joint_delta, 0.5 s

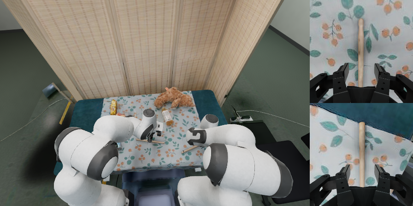R joints -2 -12 -18 -166 -9 155 14, 326 -357 91, 0 0 -100, -95 -32 0, 48. L joints -13 6 -20 -145 4 150 20, 387 -6 95, 0 0 -100, -98 20 0, 49. Camera -77 -27 1094, 62 -2 -78, -6 -100 -2

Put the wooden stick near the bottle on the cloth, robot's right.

R500500500500499500500500 L497513501507515504482500
